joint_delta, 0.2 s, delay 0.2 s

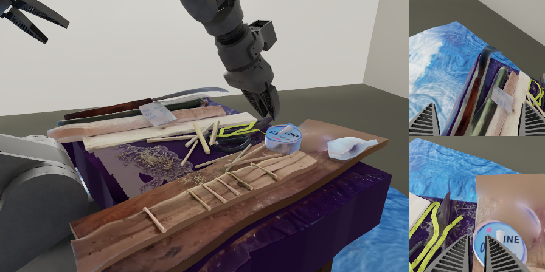R joints 1 -28 -105 -56 103 -22 -17, 741 -155 85, 58 13 -80, 23 -97 1, 22. L joints 114 -15 -28 -167 -57 72 26, 355 280 251, 77 2 -64, 33 -87 37, 119. Camera 228 -706 348, 47 78 -40, 86 -52 0

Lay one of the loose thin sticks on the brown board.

R545437415294360409612501
